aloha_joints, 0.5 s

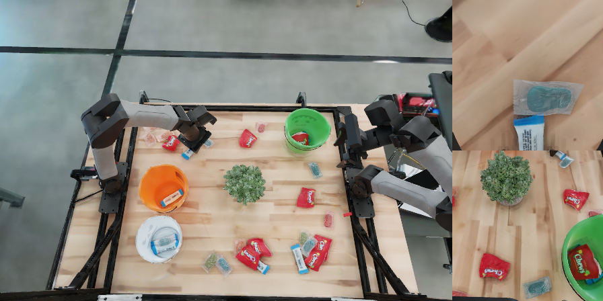R joints -53 41 55 -74 -31 -42, 65 -330 208, 2 67 -74, 100 -2 1, 74. L joints 33 108 63 -32 -5 -19, 171 182 13, 18 -14 -97, -63 -77 0, 49. Camera -305 24 1045, 41 1 -91, 2 -100 -1
[0.583, 1.876, 1.091, -0.565, -0.081, -0.329, 0.67, -0.927, 0.717, 0.963, -1.287, -0.540, -0.726, 1.00]

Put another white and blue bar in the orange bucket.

[0.584, 1.897, 1.086, -0.544, -0.084, -0.333, 0.48, -0.927, 0.717, 0.963, -1.287, -0.540, -0.726, 1.00]
